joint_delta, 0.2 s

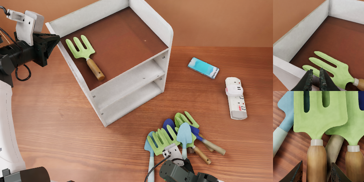R joints 64 59 15 -16 20 30, 147 -88 33, 51 25 -82, 46 -89 2, 32. L joints 20 90 104 -48 46 26, 421 284 414, 80 -46 -39, -50 -86 -1, 7. Camera 4 7 861, 48 5 -87, 4 -100 -3

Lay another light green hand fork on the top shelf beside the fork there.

R501498498504500501499 L501507502490500502499
